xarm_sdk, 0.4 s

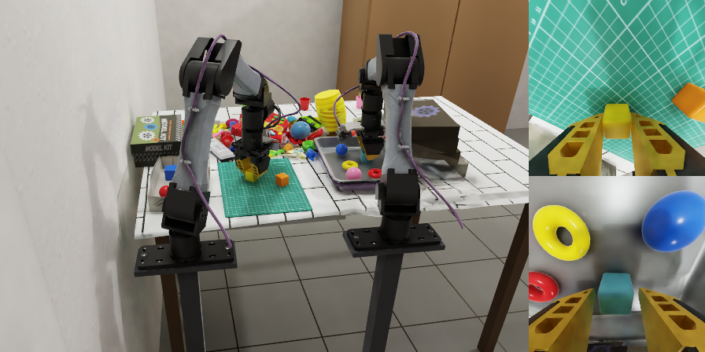R 396 -306 29, -1 -1 -100, 100 -8 -1, 50. L 322 54 24, -1 1 -100, -67 -74 0, 28. Camera -756 165 603, 87 -12 -48, -13 -99 0
right.set_servo_cartesian([395.6, -306.2, 28.6, -179.7, 0.5, 85.6])
right.set_gripper_position(457)
left.set_servo_cartesian([321.9, 54.0, 23.8, -180.0, 0.8, -42.1])
left.set_gripper_position(255)

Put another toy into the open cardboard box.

right.set_servo_cartesian([391.9, -301.7, 71.5, -184.4, 0.8, 85.6])
right.set_gripper_position(460)
left.set_servo_cartesian([321.0, 58.1, 62.8, -178.2, -4.6, -44.0])
left.set_gripper_position(0)
